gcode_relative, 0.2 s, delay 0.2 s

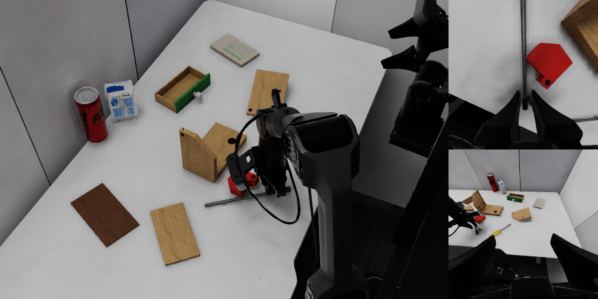R 97 -275 241, 84 14 -53, 14 -99 -3, 100. L 232 50 33, -1 -1 -100, 65 -76 0, 20. Camera -14 731 1023, 30 -57 -77, -89 -46 0

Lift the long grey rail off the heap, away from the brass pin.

T2 G91 G1 X-0.3 Y0.4 Z-3.7 A0.0 B0.0 C0.0 S19.5
